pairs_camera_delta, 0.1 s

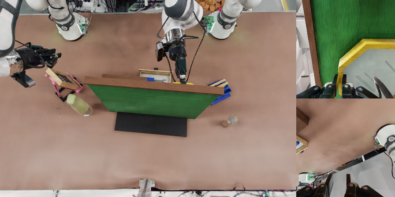R -403 -198 765, 36 -38 85, -81 -58 8, 26. L 146 -67 730, 13 97 -23, 2 23 97, 8. Camera 1042, -2 -34 -94

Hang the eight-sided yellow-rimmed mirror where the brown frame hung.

R: position x=+0 y=+0 z=+0 | L: position x=+0 y=+1 z=+2 rotation rx=-2.8 ry=+0.3 rz=-0.1 grip=-8
